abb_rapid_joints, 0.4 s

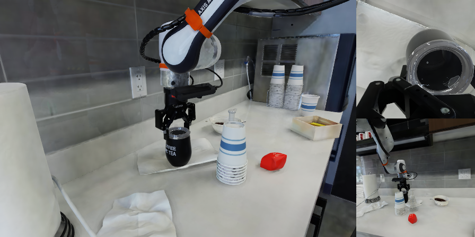R joints 9 23 5 -113 -3 136 17, 595 153 104, 0 -1 -100, 0 100 -1, 81. Camera 86 534 373, 76 -58 -31, -61 -79 -2
MoveAbsJ [9.5,23.5,5.3,-112.6,-3.2,135.9,16.8], vmax, fine, tool0;
g_MoveTo 81.1;

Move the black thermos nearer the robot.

MoveAbsJ [9.2,19.3,5.8,-113.5,-2.1,132.6,16.3], vmax, fine, tool0;
g_MoveTo 41.3;
